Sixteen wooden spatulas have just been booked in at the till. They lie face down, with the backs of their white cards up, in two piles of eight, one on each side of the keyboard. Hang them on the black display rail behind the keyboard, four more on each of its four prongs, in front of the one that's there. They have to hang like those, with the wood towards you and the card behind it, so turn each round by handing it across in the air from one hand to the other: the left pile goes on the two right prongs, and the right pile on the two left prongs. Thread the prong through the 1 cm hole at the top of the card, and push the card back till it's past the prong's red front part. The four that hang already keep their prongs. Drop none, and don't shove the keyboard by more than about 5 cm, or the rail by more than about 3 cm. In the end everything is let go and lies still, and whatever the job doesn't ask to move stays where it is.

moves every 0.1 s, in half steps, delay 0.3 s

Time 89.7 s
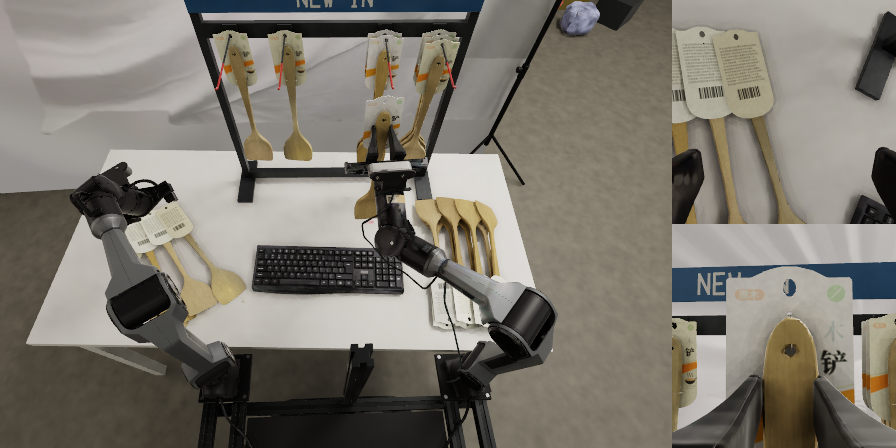C559 R526634388494462592600500507027 L387696380501589545588478543099

R515488507506508499490 L447510506492488514500
R515486507506508499490 L452508505493490512500
R515484507506508499490 L454506507493490512500
R513486506506506499490 L459506503494490511500
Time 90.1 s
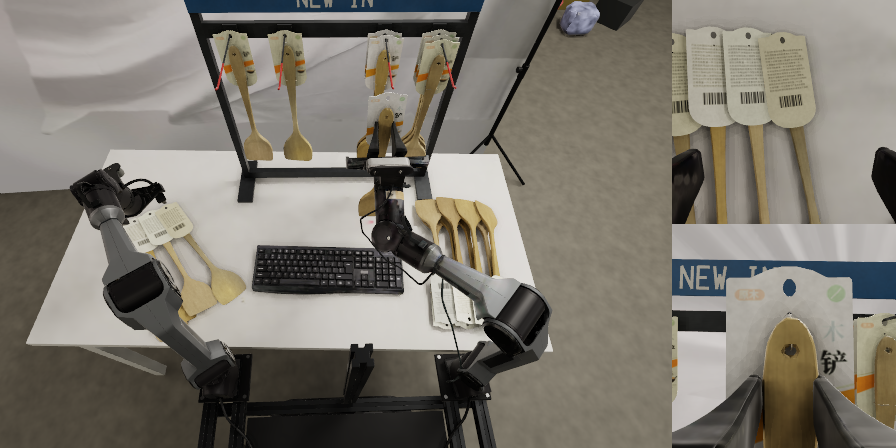C559 R528635390498463593600499501027 L378702381491593537585487552099

R512486504506506499490 L464504500494492511500
R510486503506506499490 L468502498495494509500
R509486502506506499490 L470500499495494509500
R510486500506506499490 L472500500495494509500
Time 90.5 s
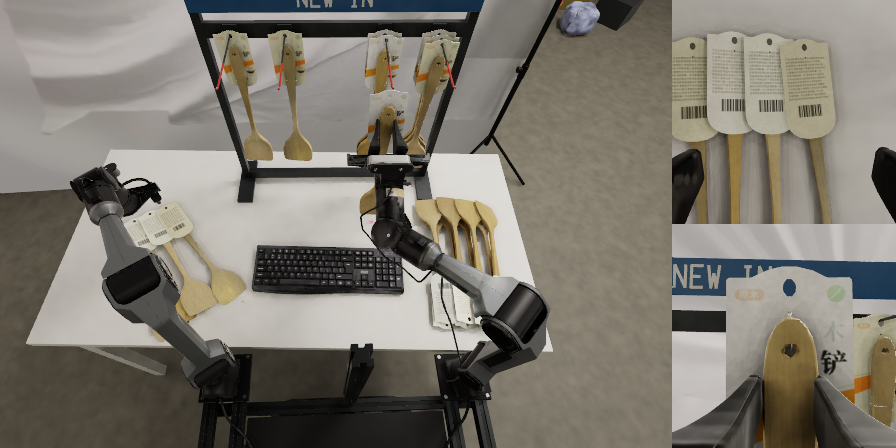C559 R529634392500463593600499500027 L373704383487594533582492556099

R512488502506506499490 L472500500495494509500
R512486502507506501490 L476498499497494508500
R512486502507504501490 L481496498498496506500
R511486499507504501490 L485494496498498506500
